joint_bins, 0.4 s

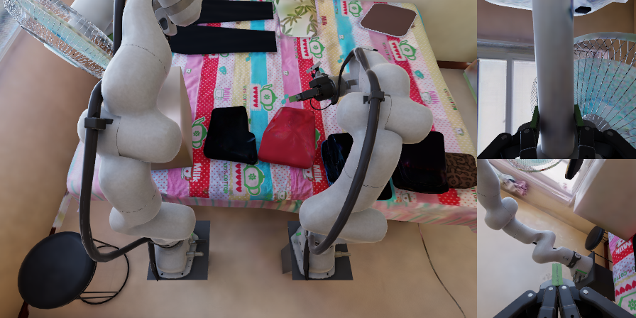R joints -10 25 -9 -108 66 56 -78, 471 -182 346, -38 92 9, 44 26 -86, 0. L joints -6 6 -7 -87 64 70 77, 533 436 582, -17 90 -40, -98 -20 -4, 43. Camera -195 35 1133, 45 -1 -89, 0 -100 1

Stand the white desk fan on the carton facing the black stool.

128 128 128 128 128 128 128 1 128 127 128 127 128 128 127 9
